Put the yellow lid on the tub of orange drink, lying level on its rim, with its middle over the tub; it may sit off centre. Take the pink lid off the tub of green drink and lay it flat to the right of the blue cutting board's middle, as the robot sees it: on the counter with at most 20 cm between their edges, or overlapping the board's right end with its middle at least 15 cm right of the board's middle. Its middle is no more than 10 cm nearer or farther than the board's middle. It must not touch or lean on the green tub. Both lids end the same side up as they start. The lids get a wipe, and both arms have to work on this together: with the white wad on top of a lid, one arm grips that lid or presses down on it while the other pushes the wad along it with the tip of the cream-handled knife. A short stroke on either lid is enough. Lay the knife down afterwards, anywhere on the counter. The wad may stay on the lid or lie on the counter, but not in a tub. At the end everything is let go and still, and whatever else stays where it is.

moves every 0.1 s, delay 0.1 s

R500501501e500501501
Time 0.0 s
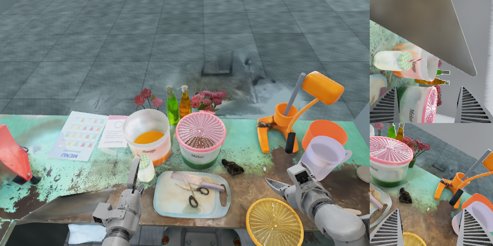C549 R582684354504561579589462525119e634651237 L453687357504532595500405532119e461658192

R502503504499501502500e499504503
R504505509498502504500e498507507
R505508512497503505500e497511510
R504511515496503507500e496514514
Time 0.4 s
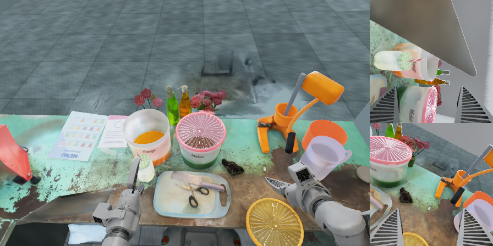C549 R583687356503564577591467524119e634653239 L453687357504532595500405532119e461658192

R505512520496504508500e495516517
R504516522495504509500e494517520
R504517525495504509500e494517524
R500519526493503510500e493517528
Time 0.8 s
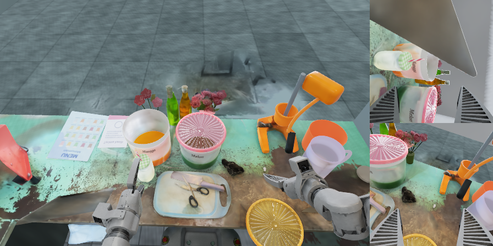C549 R585695362499570572596480521119e632659246 L453687357504532595500405532119e461658192

R497521527492503511500e493516532
R497520529493502510500e493513534
R495521528492502509500e492511536
R495522528491502508500e492508540
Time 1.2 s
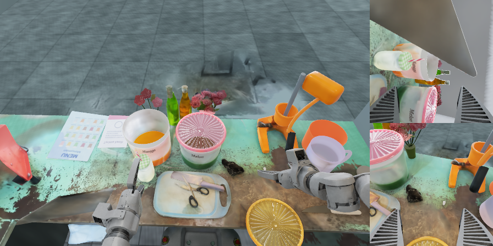C549 R582708370489578562598498519119e629665258 L453687357504532595500405532119e461658192

R494519528491501507500e493504541
R494518526491500506500e493500541
R496516525491501504500e493496541
R499514523491501503500e494493539
